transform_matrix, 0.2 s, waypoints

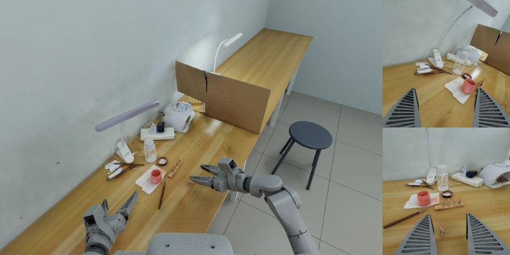R 503 -33 93, 54 72 -44, 80 -60 -2, 70. L 361 263 108, 94 1 -34, 12 -94 31, 119. Camera -125 1 878, 76 0 -64, 2 -100 2
right matrix: 0.275 0.798 0.537 0.503 0.340 -0.603 0.722 -0.033 0.899 -0.016 -0.437 0.093; gripper: 0.070
left matrix: 0.320 0.121 0.940 0.361 0.337 -0.941 0.007 0.263 0.886 0.315 -0.342 0.108; gripper: 0.119

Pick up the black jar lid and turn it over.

right matrix: 0.257 0.858 0.445 0.555 0.442 -0.514 0.735 0.016 0.859 0.008 -0.512 0.097; gripper: 0.069
